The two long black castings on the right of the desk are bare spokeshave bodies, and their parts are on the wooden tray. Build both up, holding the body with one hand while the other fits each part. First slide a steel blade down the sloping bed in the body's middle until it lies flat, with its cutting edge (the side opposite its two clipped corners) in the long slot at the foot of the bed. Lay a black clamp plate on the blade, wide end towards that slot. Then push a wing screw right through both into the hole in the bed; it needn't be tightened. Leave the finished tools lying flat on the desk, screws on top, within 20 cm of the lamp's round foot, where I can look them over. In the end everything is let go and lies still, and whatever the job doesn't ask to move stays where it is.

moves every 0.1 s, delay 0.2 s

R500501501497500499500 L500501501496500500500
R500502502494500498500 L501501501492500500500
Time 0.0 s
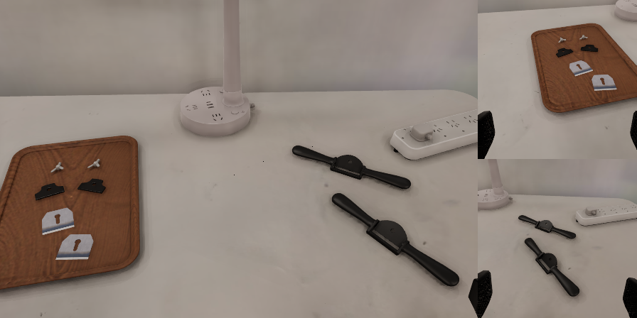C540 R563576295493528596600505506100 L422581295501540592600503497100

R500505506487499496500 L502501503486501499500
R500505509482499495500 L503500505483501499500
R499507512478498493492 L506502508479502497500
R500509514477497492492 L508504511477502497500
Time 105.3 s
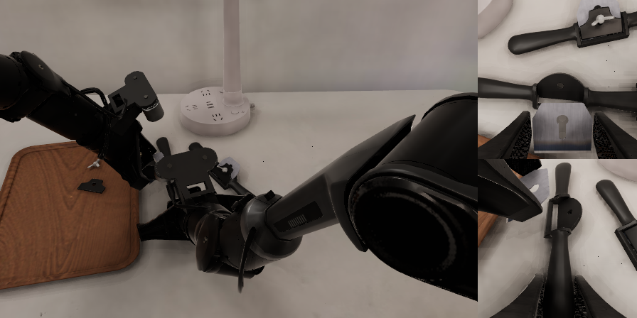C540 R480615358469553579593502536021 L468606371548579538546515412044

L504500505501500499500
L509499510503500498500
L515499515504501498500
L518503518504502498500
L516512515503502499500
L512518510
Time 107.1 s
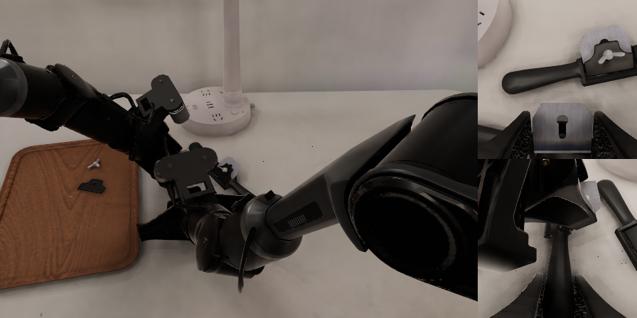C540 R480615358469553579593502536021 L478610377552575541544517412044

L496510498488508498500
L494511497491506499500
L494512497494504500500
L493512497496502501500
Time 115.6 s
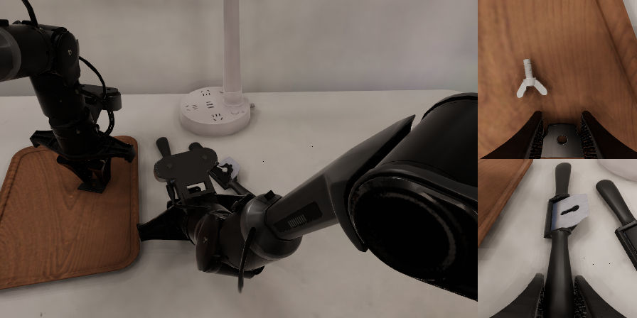C540 R480615358469553579593502536021 L442615372503599514597500476026

L500501498499500500495
L500501499499500500495
L500501499499500500495
L500501499499500500495
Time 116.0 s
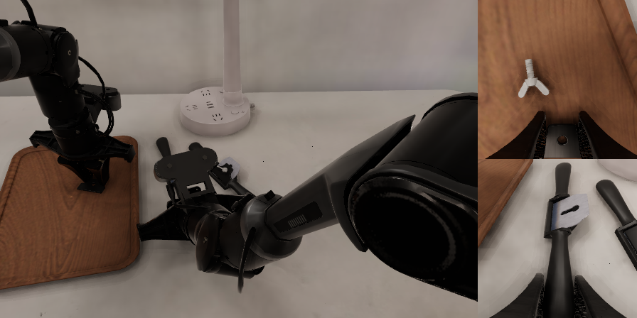C540 R480615358469553579593502536021 L442615372503599514597500476022

L500501499499500500508
hold
hold
hold
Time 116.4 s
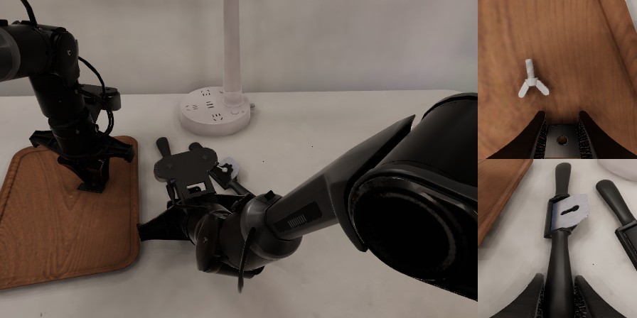C540 R480615358469553579593502536021 L442615372503599514597500476022

L500491499501500500500
L500482499
L504471498503506496500
L509460498505512492500
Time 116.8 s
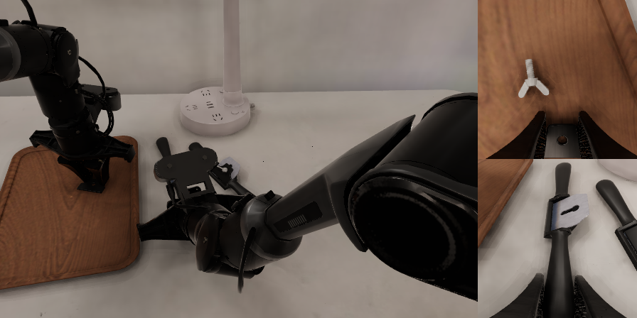C540 R480615358469553579593502536021 L442615372503599514597500476022

L516460501508518488500
L517467503509520486500
L519478503509521486500
L520484503509521487500
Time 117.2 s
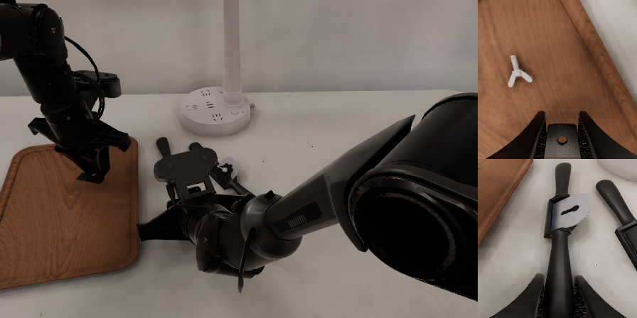C540 R480615358469553579593502536021 L445607370513598514592493463022

L521486504511521487500
L522487505512521487500
L522487506514521488500
L522487506515520488500
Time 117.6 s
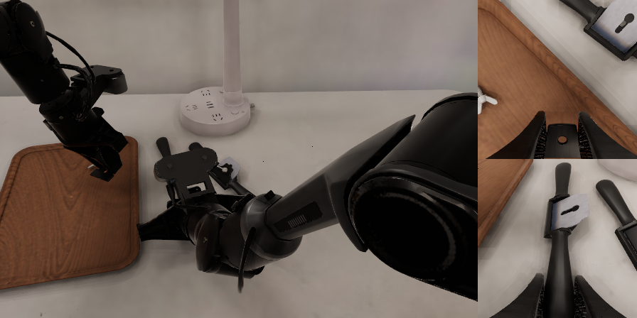C540 R480615358469553579593502536021 L451605369529595514581483444022

L522487505516520489500
L523487506517519489500
L523488506519518489500
L524488506520517490500
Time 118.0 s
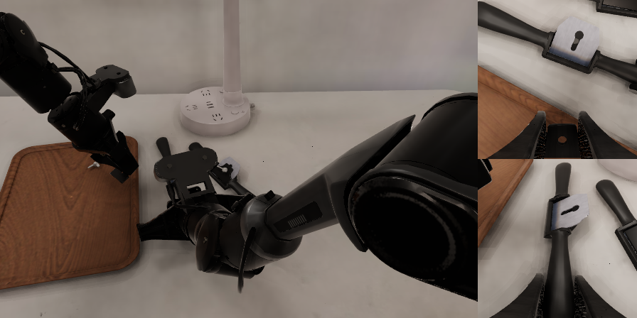C540 R480615358469553579593502536021 L459605369547587515560481422022

L522491507520515492500
L520491507518513493500
L514491507514508495500
L510494506509504497500
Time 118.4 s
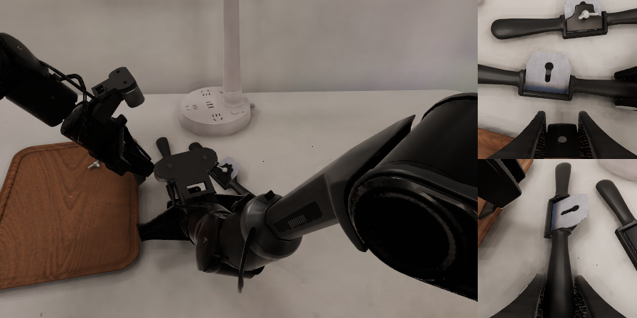C540 R480615358469553579593502536021 L466606369560578519541490409022

L508499505506501499500
L508501504504500499500
L507503504503500499500
L506502503
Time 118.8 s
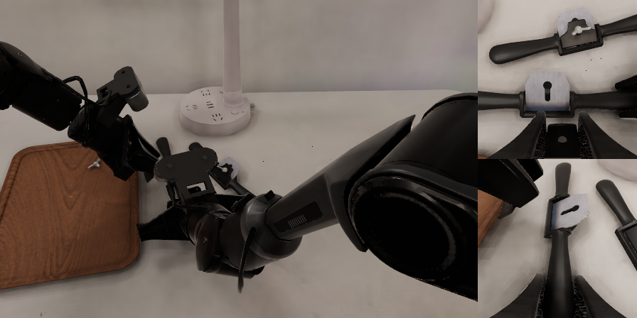C540 R480615358469553579593502536021 L469605370563574522535498406022

L506501503
L507500503
L507500503
L505498503
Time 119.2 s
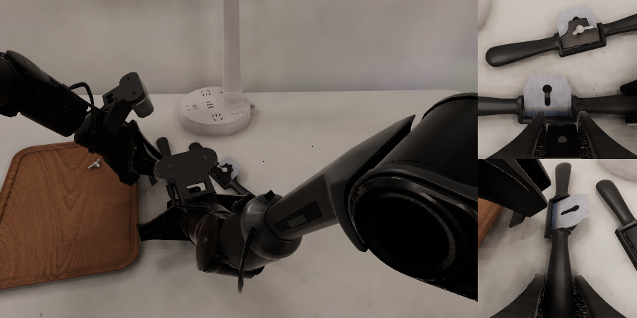C540 R480615358469553579593502536021 L470608371563574523534499406022

L503496503
L502495503
L501494503
L501494503
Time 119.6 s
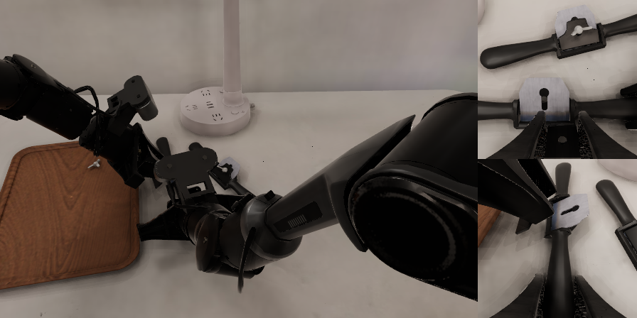C540 R480615358469553579593502536021 L472609371563574522534499406022

L501495502
L501496502
L501496501
L500496501
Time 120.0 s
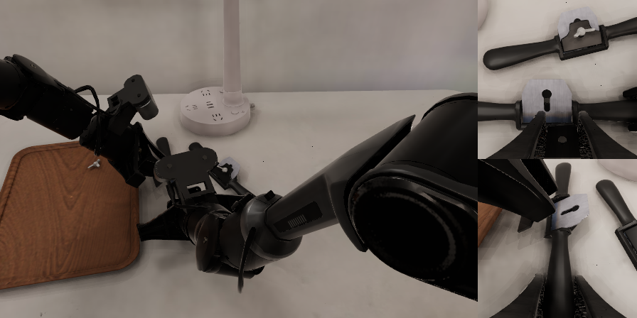C540 R480615358469553579593502536021 L472609371563574523535499406022

L500497501
hold
hold
hold
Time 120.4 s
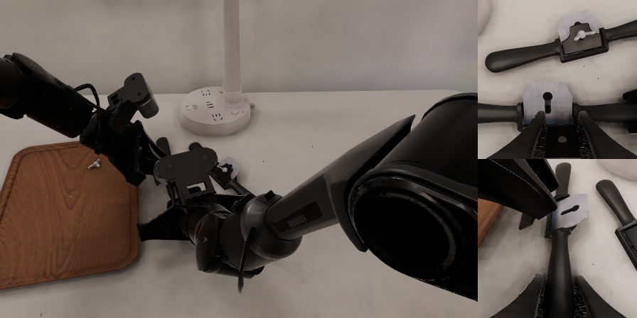C540 R480615358469553579593502536021 L472608371563574524535500406022

L503499505
L505499510
L508499515501500500500
L509503513
L507506507
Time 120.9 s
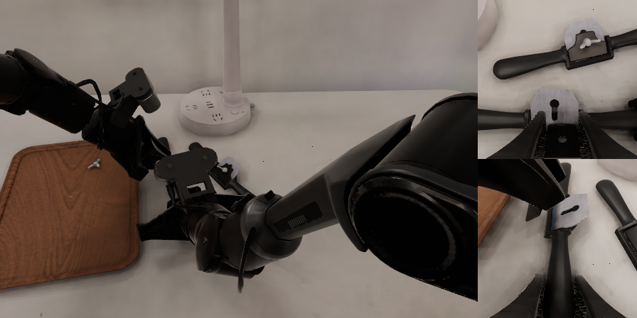C540 R480615358469553579593502536021 L473606374564573526536502407022

L506509502
L506510499
L505510498
L505510497
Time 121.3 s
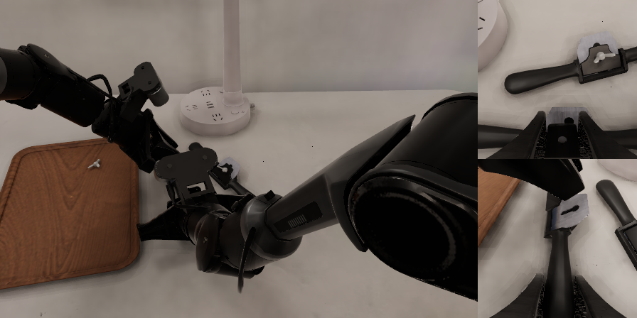C540 R480615358469553579593502536021 L475606378564572527536502407022

L504509498
L503510500
L502510501
L502510501
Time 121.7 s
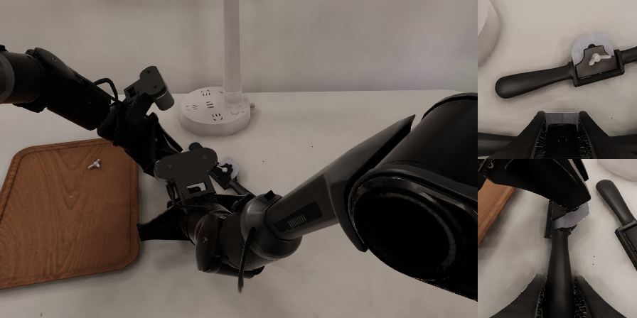C540 R480615358469553579593502536021 L477608377564573525535502406022

L500508501
L499507502
L498506502
L498505502
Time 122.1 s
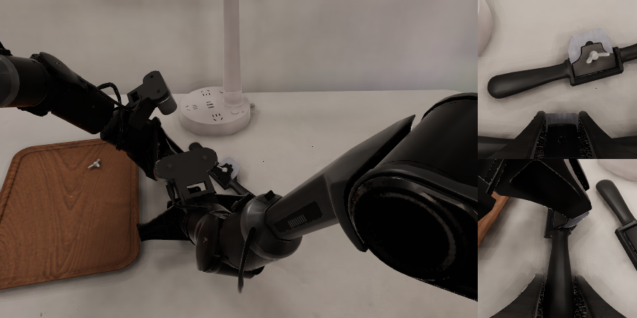C540 R480615358469553579593502536021 L478610376564573524535501406022

L498504502
L498504502
L498504502
L498504501
L499503500
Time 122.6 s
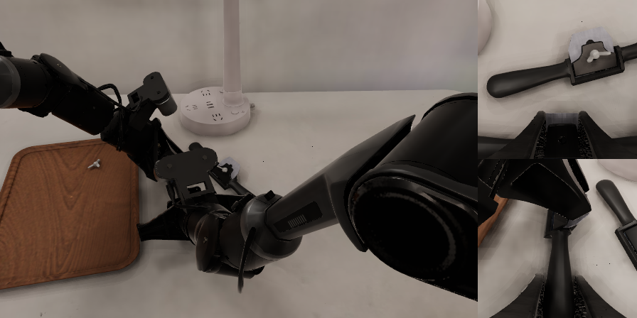C540 R480615358469553579593502536021 L478610376564573524535501406022

L499503500
L500502499
hold
hold
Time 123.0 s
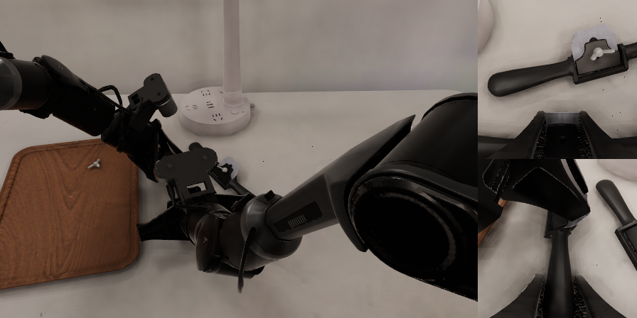C540 R480615358469553579593502536021 L478611377564573524535501406022

hold
L500499500500500500514
L500499500500500500509
hold
hold
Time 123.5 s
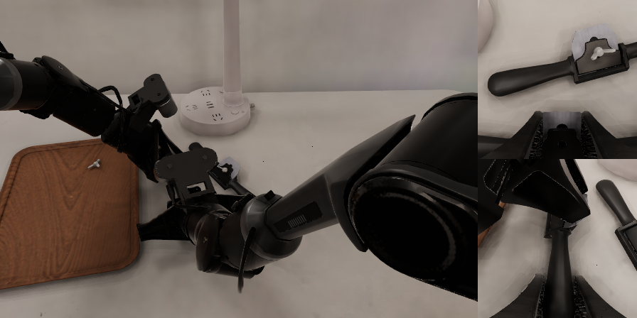C540 R480615358469553579593502536021 L478611377564573524535501406027

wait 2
L497493499
L495487498
L487480497499495499500
L481475496498489498500
L476482497497482498500
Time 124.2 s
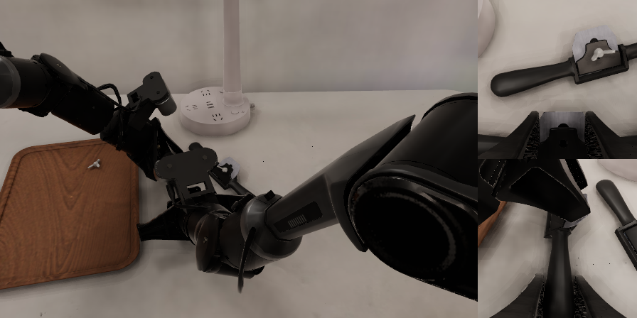C540 R480615358469553579593502536021 L477609377563573525535502406032

L475491500496478498500
L475497503497475497500
L475499504497474496500
L474499505498473496500
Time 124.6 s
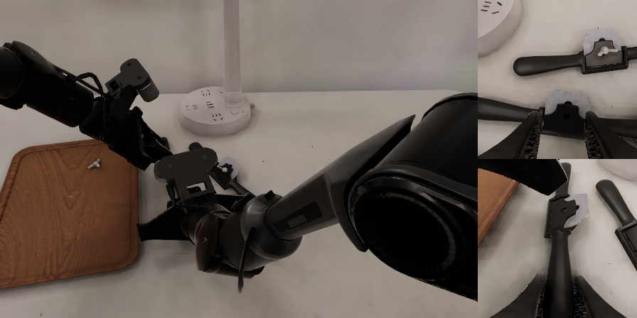C540 R480615358469553579593502536021 L471604376559573533550499413032

L474498506499473496500
L473498506500473497500
L473498505500473497500
L473498505501473497500
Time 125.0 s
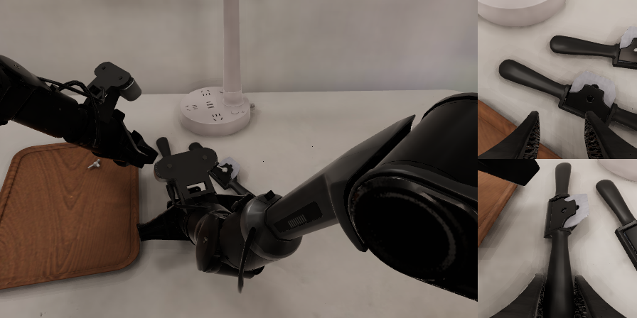C540 R480615358469553579593502536021 L463604377550573547571496430032

L473498504501473497500
L473499504502473497500
L474500503503473497500
L473502503504474498500
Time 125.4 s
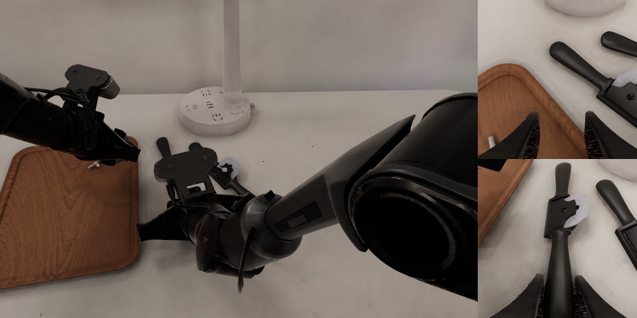C540 R480615358469553579593502536021 L455604378537572559587496450032

L473503503504474498500
L480501502503482498500
L483502502503484498500
L485503501503486498500
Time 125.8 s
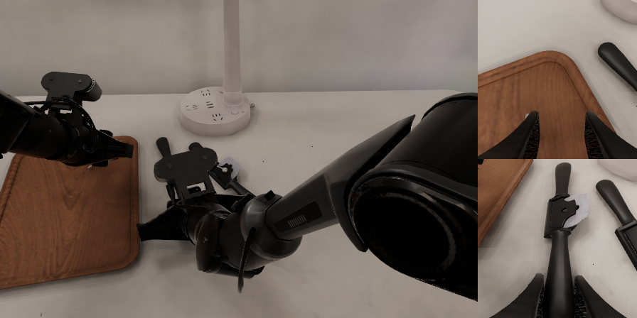C540 R480615358469553579593502536021 L446606379518569570598496478032

L486505500504487499500
L490505499503491500500
L493507500502494500500
L494509499501495501500
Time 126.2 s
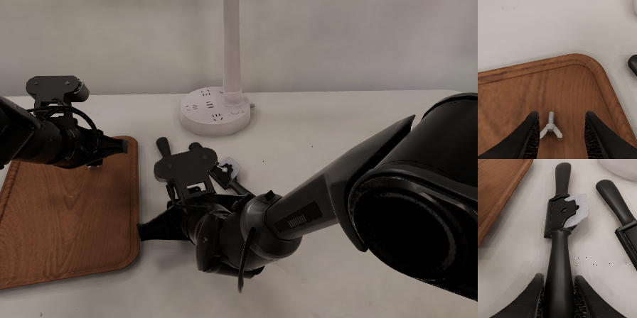C540 R480615358469553579593502536021 L442606380509567574600495492032

L494511499501495500500
L494512499501495500500
L496511499500497500500
L497510498
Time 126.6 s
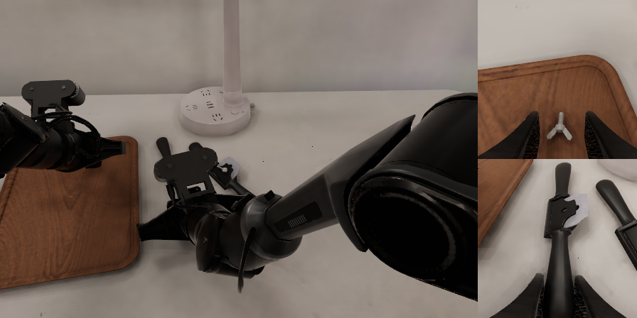C540 R480615358469553579593502536021 L439607381504565576600494499032

L499508498
L499506498
L498504499
L499504498
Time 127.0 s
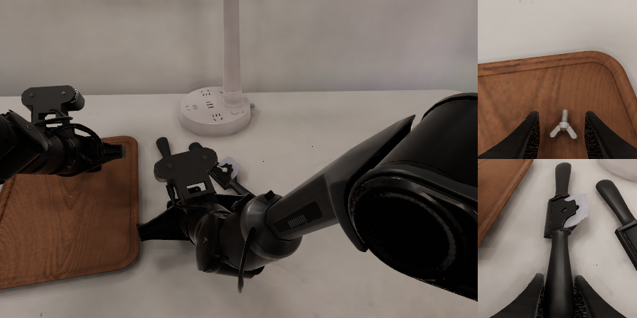C540 R480615358469553579593502536021 L439609381503565576600494501032

L499504498
L499504498
L499503499
L500502499
hold
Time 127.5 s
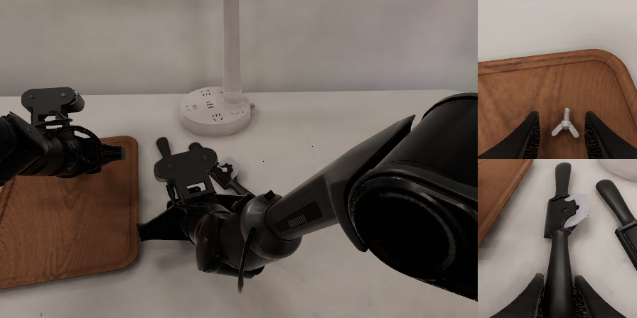C540 R480615358469553579593502536021 L438610381503565576600494501032

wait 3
L500503501
L501506501501502500500
L502508501
L501506501
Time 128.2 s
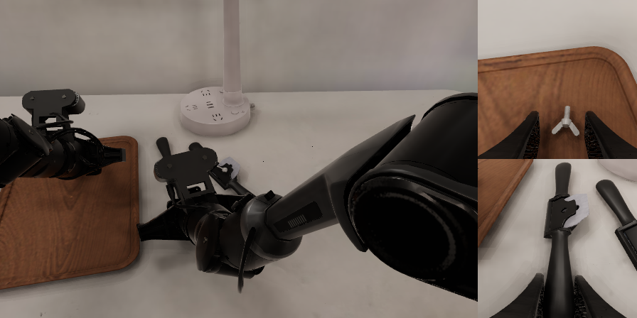C540 R480615358469553579593502536021 L438611380502565576600495501032

L499506501
L498507501
L498505501
L498503500
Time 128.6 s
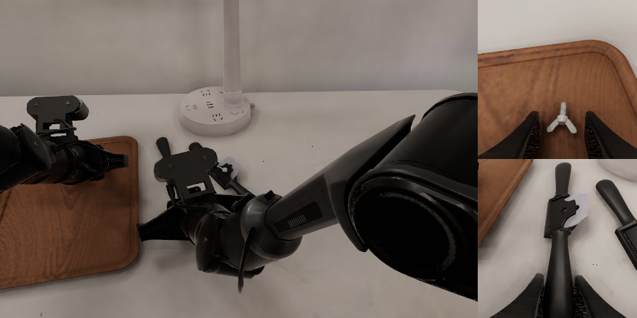C540 R480615358469553579593502536021 L439613380504565576600495499032

L498502500
L498501501
L498501501
hold
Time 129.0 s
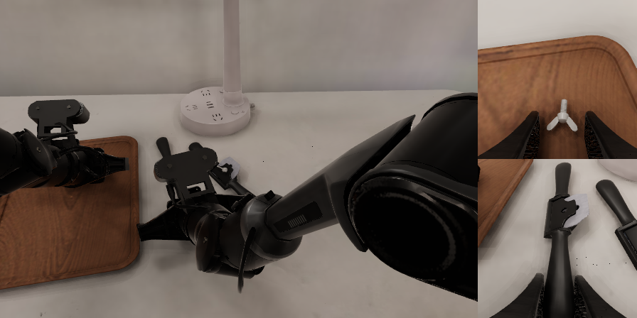C540 R480615358469553579593502536021 L439615380504565576600495499032

hold
L498500500500500500495
L498500500500500500495
L499500500500500500495
L499500500500500500495
